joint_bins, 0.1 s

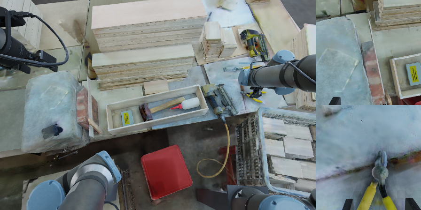R joints -94 -136 -101 -34 89 -81, 601 -514 44, -1 0 -100, 98 -22 -1, 58. L joints -54 -64 -115 -78 84 30, 387 418 500, 26 2 -96, 10 -99 0, 87. Camera 72 4 938, 42 5 -90, 6 -100 -3

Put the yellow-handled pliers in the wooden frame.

128 126 128 129 128 128 170 128 128 128 128 128 128 255
